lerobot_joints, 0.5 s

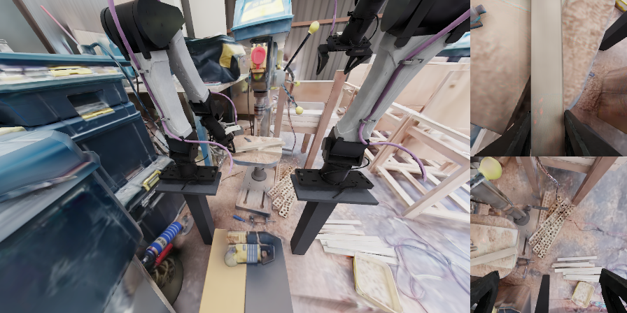R joints -12 75 90 -78 -7 -11, 281 -271 334, 45 3 -89, 1 -100 -2, 90. L joints -13 84 24 -14 28 57, 204 105 42, 13 -50 -86, -96 -27 2, 27. Camera -324 14 376, 81 12 -58, 11 -99 -6
{"right_j1.pos": -12.2, "right_j2.pos": 75.4, "right_j3.pos": 89.6, "right_j4.pos": -77.9, "right_j5.pos": -7.0, "right_j6.pos": -11.1, "right_grip.pos": 100, "left_j1.pos": -13.0, "left_j2.pos": 84.3, "left_j3.pos": 24.1, "left_j4.pos": -14.4, "left_j5.pos": 27.7, "left_j6.pos": 57.5, "left_grip.pos": 30}

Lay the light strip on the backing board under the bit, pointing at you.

{"right_j1.pos": -12.2, "right_j2.pos": 75.4, "right_j3.pos": 89.6, "right_j4.pos": -77.9, "right_j5.pos": -7.0, "right_j6.pos": -11.1, "right_grip.pos": 100, "left_j1.pos": -13.1, "left_j2.pos": 80.7, "left_j3.pos": 26.0, "left_j4.pos": -19.9, "left_j5.pos": 27.7, "left_j6.pos": 57.4, "left_grip.pos": 11}
